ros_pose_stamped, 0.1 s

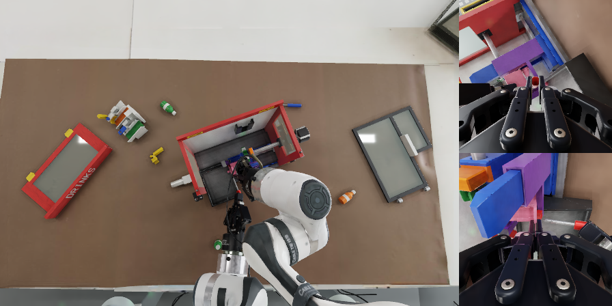R 492 -22 117, 19 35 -92, -90 -31 -30, 3. L 426 -25 77, 96 -11 -26, -19 46 -87, 12. Camera 451 20 890, 14 -2 -99, 0 -100 2
right_pose: {position: {x: 0.4921, y: -0.0216, z: 0.1169}, orientation: {x: -0.809, y: 0.551, z: 0.022, w: 0.203}}
right_gripper: {position: 0.0032}
left_pose: {position: {x: 0.4264, y: -0.0252, z: 0.0772}, orientation: {x: -0.382, y: 0.697, z: -0.350, w: 0.495}}
left_gripper: {position: 0.0115}

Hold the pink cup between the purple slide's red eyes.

right_gripper: {position: 0.0002}
left_pose: {position: {x: 0.4282, y: -0.0291, z: 0.0754}, orientation: {x: -0.383, y: 0.701, z: -0.351, w: 0.489}}
left_gripper: {position: 0.0002}
